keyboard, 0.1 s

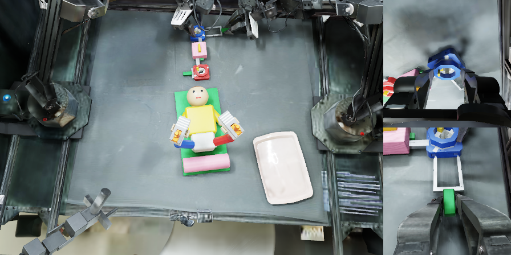R 140 886 628, -83 56 -3, -5 -1 100, 13. L 30 878 620, 44 87 -23, 46 0 89, 43. Camera 909, 1 96 28, 100 -1 0

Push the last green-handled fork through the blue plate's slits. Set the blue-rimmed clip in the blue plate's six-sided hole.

R> x13 L> x43
